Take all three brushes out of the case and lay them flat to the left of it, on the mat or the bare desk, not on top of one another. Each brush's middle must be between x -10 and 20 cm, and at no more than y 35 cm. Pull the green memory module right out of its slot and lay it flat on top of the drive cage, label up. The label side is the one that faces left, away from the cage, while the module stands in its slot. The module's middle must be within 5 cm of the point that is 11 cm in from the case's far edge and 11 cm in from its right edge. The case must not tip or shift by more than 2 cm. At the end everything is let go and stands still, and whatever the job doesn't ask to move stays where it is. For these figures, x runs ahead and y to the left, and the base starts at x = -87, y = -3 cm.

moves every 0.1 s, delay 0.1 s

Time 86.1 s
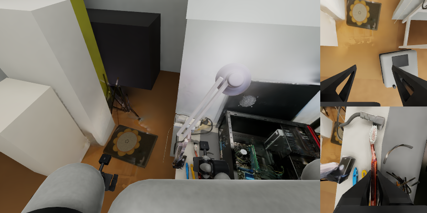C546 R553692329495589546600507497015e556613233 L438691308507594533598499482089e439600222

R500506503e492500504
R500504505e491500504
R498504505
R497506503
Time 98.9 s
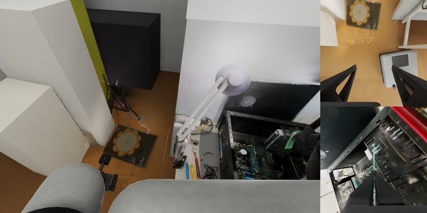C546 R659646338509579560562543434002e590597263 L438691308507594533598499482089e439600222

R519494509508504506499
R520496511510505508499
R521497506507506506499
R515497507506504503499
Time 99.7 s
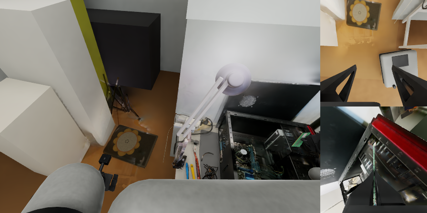C546 R671649340507571570545560434002e600586269 L438691308507594533598499482089e439600222

R500503506
R501504505
R501504504
R501502505
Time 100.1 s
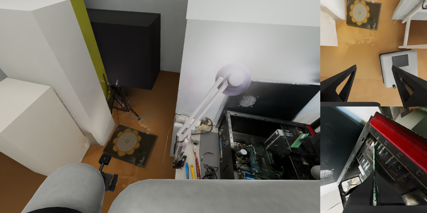C546 R672652340507571570545561434002e601584270 L438691308507594533598499482089e439600222

R500501505
R499500504
R498500503
R498500503
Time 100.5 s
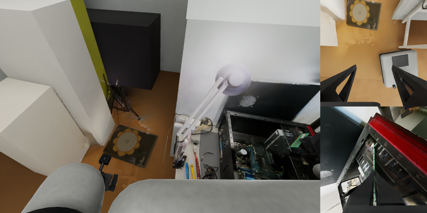C546 R672652341507570571545561435001e602583271 L438691308507594533598499482089e439600222

R498500503
R499500502
R499499502
hold
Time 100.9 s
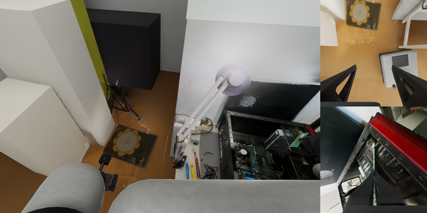C546 R672652341507570571546561435002e602583271 L438691308507594533598499482089e439600222

hold
R500499500500499500514
R500499500500499500509
R501499500500500500506
R502497500
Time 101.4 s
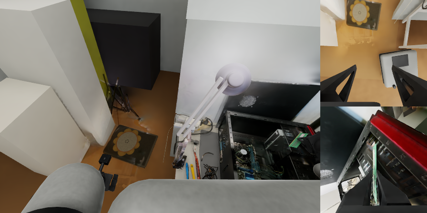C546 R671653341506570571546561436011e602583271 L438691308507594533598499482089e439600222

R501498500
R501498500
R503499496
R506499492
R507499490
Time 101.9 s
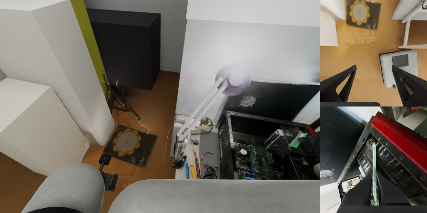C546 R673651341507569572546561436010e603582271 L438691308507594533598499482089e439600222

R506501489
R504499490
R503497491
R498484493499500501540
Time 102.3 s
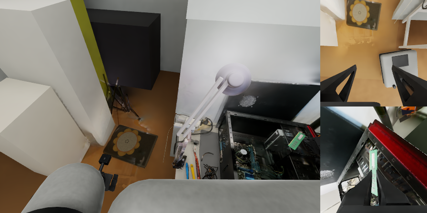C546 R675651338507570572547561436010e604582269 L438691308507594533598499482089e439600222

R497472495499500500540
R494479495496495495537
R489494495493491493517
R486502492489489492507
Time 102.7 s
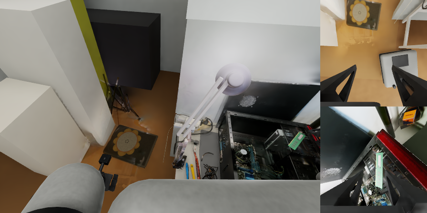C546 R675640338508570571553558438057e602586266 L438691308507594533598499482089e439600222

R486500491488488490500
R488495491489488488500
R489495490489488488500
R488499489488488489500
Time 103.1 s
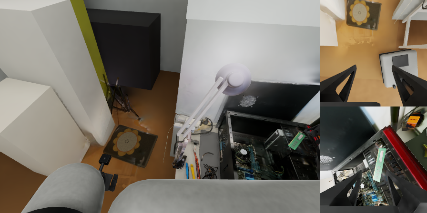C546 R669637337508579561573537443060e602590259 L438691308507594533598499482089e439600222

R488498489488488489500
R489496490488488489500
R489496490489488489500
R491497491491491491500
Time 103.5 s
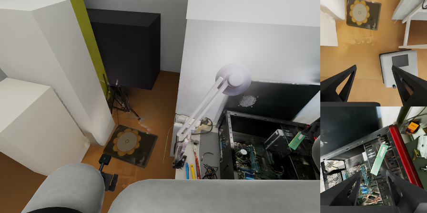C546 R665635335511585552585519451060e604590254 L438691308507594533598499482089e439600222

R493499491492493493500
R495502494495497497500
R498503495497499499500
R499503496e503497496
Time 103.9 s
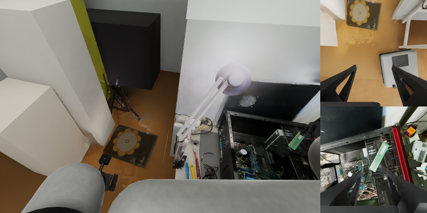C546 R663633333513587547590509457060e606589250 L438691308507594533598499482089e439600222

R499503496
R500503496
R500504496
R499503497
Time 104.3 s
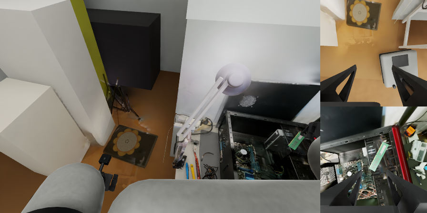C546 R663633333514588546590508457060e607589250 L438691308507594533598499482089e439600222

hold
hold
hold
hold
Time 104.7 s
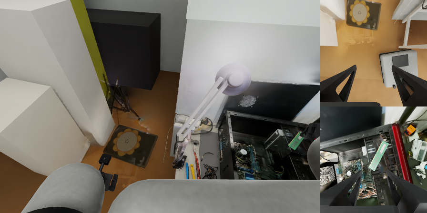C546 R663634332514588546590508457060e606589249 L438691308507594533598499482089e439600222

hold
hold
hold
hold
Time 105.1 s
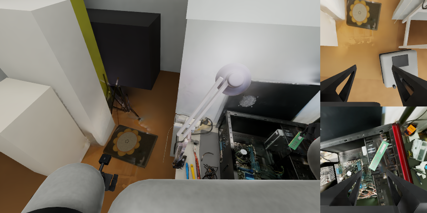C546 R663634332514588545590508457060e606589249 L438691308507594533598499482089e439600222

hold
hold
hold
hold
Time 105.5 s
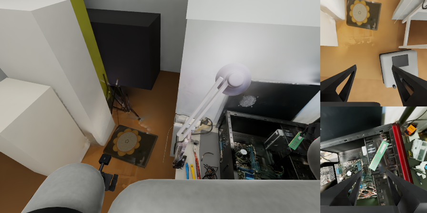C546 R663634332514588545590508457060e606589249 L438691308507594533598499482089e439600222

hold
hold
hold
hold
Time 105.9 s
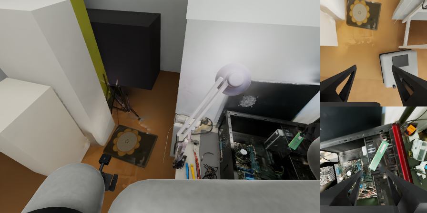C546 R663634332514588545590508457060e606589249 L438691308507594533598499482089e439600222

done
